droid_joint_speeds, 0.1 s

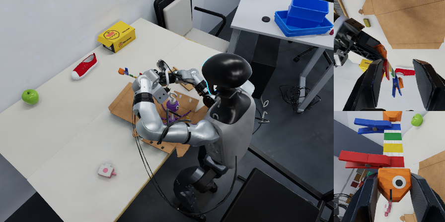R joints -46 -2 -15 -1 78 60 -13, 386 11 193, 67 74 -1, 36 -34 -87, 34. L joints -127 71 -91 0 4 -44 -54, 314 74 252, 43 -30 -85, 13 95 -27, 38. Camera -145 516 958, 37 -46 -81, -78 -63 0

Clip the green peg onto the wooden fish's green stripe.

[0.00, 0.00, 0.00, 0.00, 0.00, 0.00, 0.00, 0.76, 0.12, 0.21, 0.11, -0.35, 0.36, -0.47, 0.31, 0.52]
